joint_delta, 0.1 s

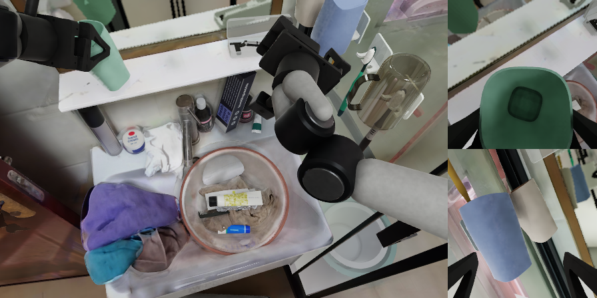R joints 40 124 90 -148 -35 32 -76, 490 -159 596, 93 -28 -22, 35 85 40, 80. L joints -79 73 -54 -111 114 49 18, 478 200 581, 62 -28 -73, -30 -95 11, 64. Camera 90 -44 954, 48 3 -88, 4 -100 -1

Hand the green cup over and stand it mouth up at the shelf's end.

R521513492513399453437501 L409453418571488519511459
